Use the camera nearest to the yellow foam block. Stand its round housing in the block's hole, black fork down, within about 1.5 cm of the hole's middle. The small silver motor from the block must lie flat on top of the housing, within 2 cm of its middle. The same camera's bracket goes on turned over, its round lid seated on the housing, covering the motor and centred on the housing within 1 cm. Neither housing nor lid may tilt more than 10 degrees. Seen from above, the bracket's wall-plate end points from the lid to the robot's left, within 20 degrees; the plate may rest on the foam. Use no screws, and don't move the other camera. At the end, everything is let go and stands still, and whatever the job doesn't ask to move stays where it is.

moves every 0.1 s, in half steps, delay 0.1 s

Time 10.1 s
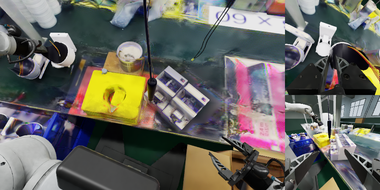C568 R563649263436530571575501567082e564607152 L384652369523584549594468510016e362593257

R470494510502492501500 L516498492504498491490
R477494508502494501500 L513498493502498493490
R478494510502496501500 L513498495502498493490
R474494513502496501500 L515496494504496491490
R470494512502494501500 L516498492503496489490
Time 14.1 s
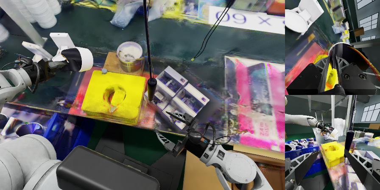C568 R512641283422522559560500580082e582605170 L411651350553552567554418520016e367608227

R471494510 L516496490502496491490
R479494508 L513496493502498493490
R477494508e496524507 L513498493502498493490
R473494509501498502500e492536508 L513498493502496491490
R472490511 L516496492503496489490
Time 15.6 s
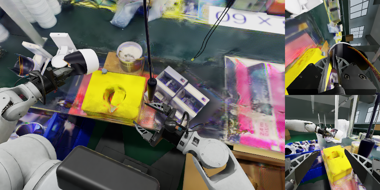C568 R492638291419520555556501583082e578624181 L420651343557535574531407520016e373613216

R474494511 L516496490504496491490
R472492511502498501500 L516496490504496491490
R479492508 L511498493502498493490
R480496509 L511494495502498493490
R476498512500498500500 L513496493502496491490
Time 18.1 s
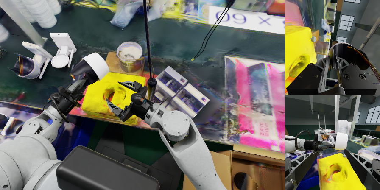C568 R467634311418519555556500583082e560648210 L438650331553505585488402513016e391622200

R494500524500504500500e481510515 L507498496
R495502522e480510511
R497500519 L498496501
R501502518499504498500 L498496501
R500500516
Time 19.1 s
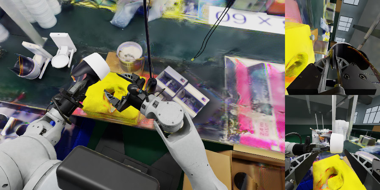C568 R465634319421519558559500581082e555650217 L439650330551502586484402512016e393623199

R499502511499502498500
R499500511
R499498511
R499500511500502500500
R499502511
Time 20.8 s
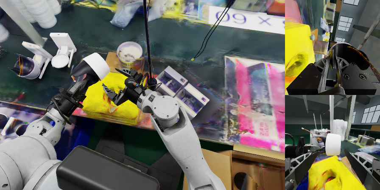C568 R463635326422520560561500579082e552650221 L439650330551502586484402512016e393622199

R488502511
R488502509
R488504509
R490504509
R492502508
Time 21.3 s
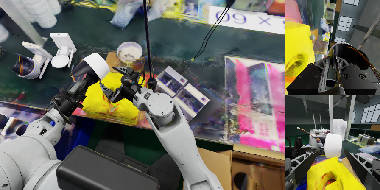C568 R460636328423520560562501579082e549651224 L439650330551502586484402512016e393622199

R494502508
R493502506
R491502506
R491500506
R491500506
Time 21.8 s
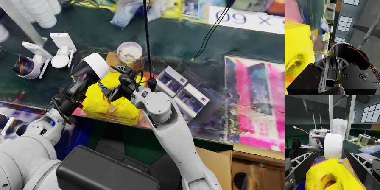C568 R458636330423520560562501579082e547651226 L439650330551502586484402512016e393622199

R494502508
R494502508
R493502506
R493500506
R493502506
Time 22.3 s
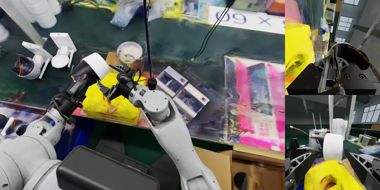C568 R456637331423520560562501579082e546651227 L439650330551502586484402512016e393622199

R491502506
R495500503
R499498502501500502460
R501500502501500502460
R500502500500500500460
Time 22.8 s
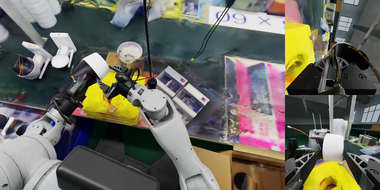C568 R455637332423519560562501579067e545651228 L439650330551502586485402512016e393622199

R500502500500500500460
R500500500500500500460
R500500500498500501460
hold
hold
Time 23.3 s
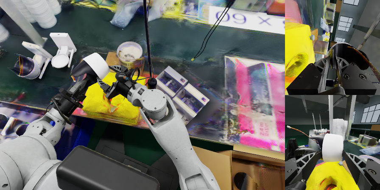C568 R455637332423519560562501579065e545651228 L439650330551502586485402512016e393622199

hold
hold
L502500499500500500527
L502500499500500500527
L500500500500500500522
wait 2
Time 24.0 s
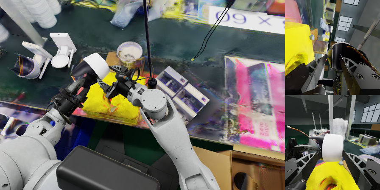C568 R455637332423520560562501579065e545651228 L439649330551502586484402512042e393622198

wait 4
L494502491
L489500480
L483502474
L483500474
L483500474
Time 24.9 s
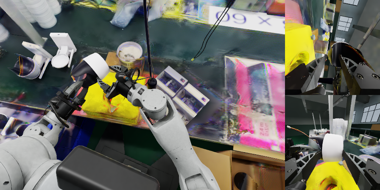C568 R455637332423520560562501579065e545651228 L437649326551502586484402512042e393619196

L485500473
L488502478
L486500479501502502500
L486498477
L481500476501502504500e520488480
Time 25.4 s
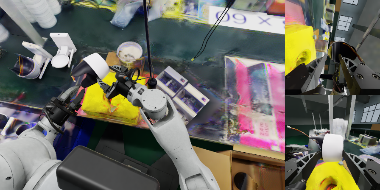C568 R455637332423520560562501579065e545651228 L434649320552502585485402511042e394614192

L483500474501502504500e525492479
L481500482
R505504497512498491490 L485498483506508509500
R511508493524494481490 L485496481510514516500
R514512490529492476490 L488496493514518521500e492512510
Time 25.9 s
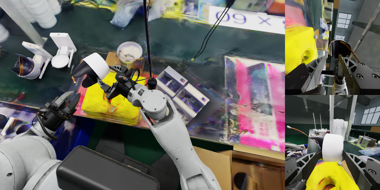C568 R456637332423519561561494579065e547650228 L430648315556501583490401508042e396612190

R514508490529492476490 L497492505517522525500e485522522
R514508490529492476490 L498486515521522524500
R514508492529492476490 L502486514521524524500
R514510492529492478490 L502488514521524524506
R512508491529494478490 L502488514521524524506
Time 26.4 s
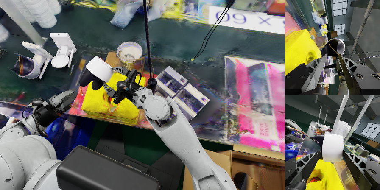C568 R460640330423519560551461577065e557646228 L430646315571502570511401492043e390614196

R514510490527494476490 L502488514519524526505e447490549
R512506491527492476490 L504488514519524526500e447484549
R514508492529492476490e519490493 L503490512519526526500
R514508492529492478490e516492490 L501492512519524524500
R514510492527494478490 L502490514519524524500
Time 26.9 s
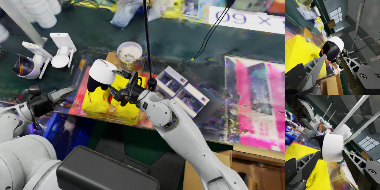C568 R463642328423519560534433566065e563643227 L430644318583509554529409471049e379613207

R514510492527494478490 L502488514519524526500
R514506490527492478490 L502488514521524525505
R514508492529492476490 L504488514521526525505
R514508492529494478490 L502488514519526526500
R514506492529494478490 L502488514519524524500
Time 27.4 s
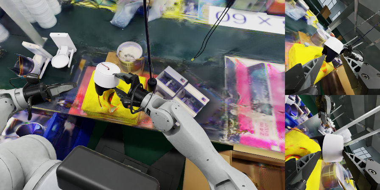C568 R467644326423520560515413548065e568639225 L430641321590520538539424448053e371609218

R514508490527492478490 L501490512519524524500
R514506492527492478490 L501490512519524526500
R514508492527494478490e510494489 L502490514521524525500
R513508493527494478490e507496488 L503490512521524524500e487490545
R511516493521494484490 L503490512519524524506e489492544
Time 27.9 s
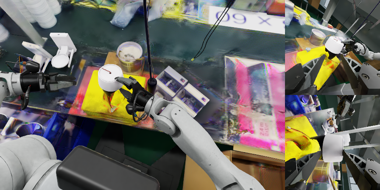C568 R470647324423520560493403524065e572636223 L431639323591535523540444428053e365604230

R509522494515496488490 L502486514518522522506
R508518498508498492490 L503490510512514515500
R504516499 L502494508509512510500
R502518499503500497490 L502496506509512510500
R502522499 L502494506509512512500
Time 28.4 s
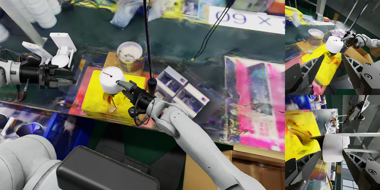C568 R471650323422520560485402514065e573636222 L431637326587546515536459416058e363602237

R502520499 L501494504509510510500
R502516499 L501496504506508509500
R502508499 L502496506509512512500
L502494508513516517500
L502492508512516515500
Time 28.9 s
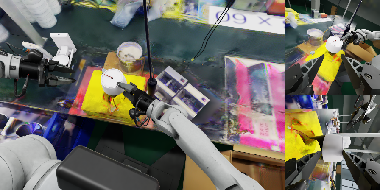C568 R472654323423520560484402513065e573636221 L430636327583554511532470410058e362599242

L504492507512516513500
L502494508512514515500
L502494508512514515500e500500525
L503494503507512511500e501504518
L506490507509512510506
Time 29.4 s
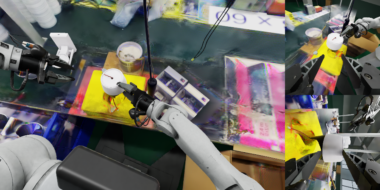C568 R472654323423520560485402513065e573636221 L430635328576564507523482404058e362597247

L503492510512514513506
L503492510512516513500
L503494505509512510500
L502494506509510510500
L502494506510514514500
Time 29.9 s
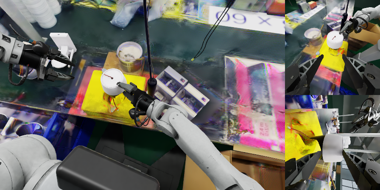C568 R472654323423520560485402513065e573636221 L430634330570571505514493401064e362596252

L503494505512516515500
L505494503509512510500
L504496501503506505500
hold
Le501508502
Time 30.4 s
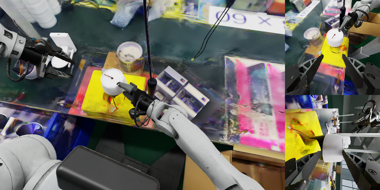C568 R472654323423520560485402513065e573636221 L430633331564577504506500400064e362594255

Le502508499
L504498501
L502500499
hold
hold
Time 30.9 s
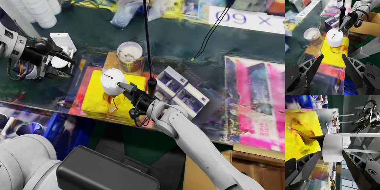C568 R472654323423520560485402513065e573636221 L431633331564577504506500400064e362595256

R495504497502500499490 L503510505
R493508496 L505520513501498502500
R492512494 L508524516
R492510494501498502490 L508524516499500504500
R490510494 L508524516
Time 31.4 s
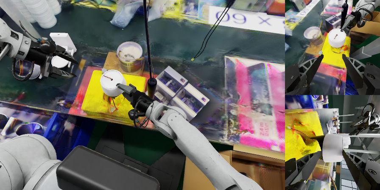C568 R471655322423520560484402512065e572637221 L432636334563578505507501400064e362594257

R493508496 L505518511499500504500
R495506497 L505518511
R496510499 L506522515499498504500
R495514497 L508526516
R495514497 L508526516499498504500
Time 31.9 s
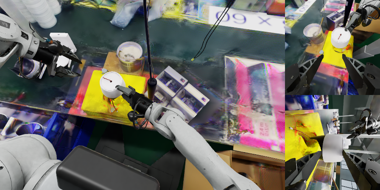C568 R470658321422519560485402512065e572638220 L434641338560580505507501400064e363592262

R496512499 L506524515
R496508499 L505518511
R498510499 L505518511499500502495
R498512499 L506522515499500504495
R498516501 L508526516499498504500
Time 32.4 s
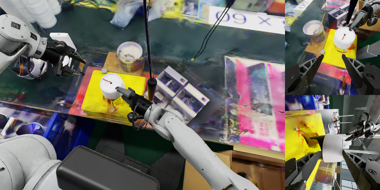C568 R469661321422519560485402512065e571638220 L435646341558581505508500400061e364590266

R498516501 L508526516499498504500
R498516499 L508526514497500505500
R498510499 L505518511
R498508499 L505518511499500504500
R498508501 L506522515
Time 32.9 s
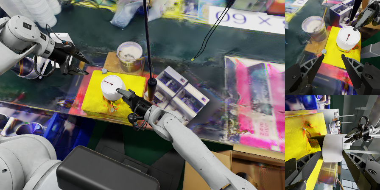C568 R469665321422519560485402512065e570639220 L437652345556583505509500400060e366588271

R498508499 L508526516499498504500
R498508499 L506526517
R498508499 L508526514499500504500
R498508501 L505520511
R498506501 L505518511499500504495
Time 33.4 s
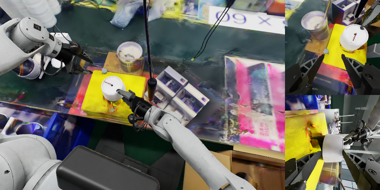C568 R469667321422519560485402512065e570640220 L439657349553584506510500401060e368586276

R498504501 L504522515499498504495
R498504499 L506524515
R498504499 L505524513499500504500
R498504499 L505520511
L507518511
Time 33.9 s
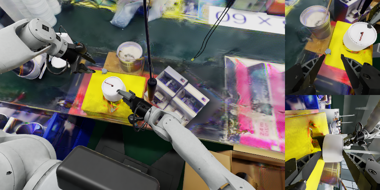C568 R470668321422519560485402512065e569640220 L441662353550586506511500401055e371584282

R496502499 L503516510499498502500
R496502499 L502514508
R498502501 L502512508
L502514508501500502500e510486516
R498502501 L502512508e512484515
